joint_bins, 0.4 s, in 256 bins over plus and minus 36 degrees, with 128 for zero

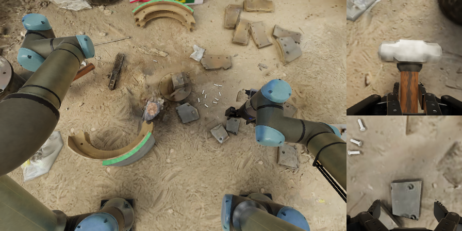R joints 77 -91 134 -134 -90 -175, 399 -255 67, 0 0 -100, -30 -95 0, 85. L joints 97 -56 82 -107 -76 57, 610 581 82, -19 22 -96, 76 65 0, 32. Camera 182 69 817, 31 -2 -95, -3 -100 1

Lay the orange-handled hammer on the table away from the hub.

128 138 133 113 128 128 246 128 133 133 119 128 128 1
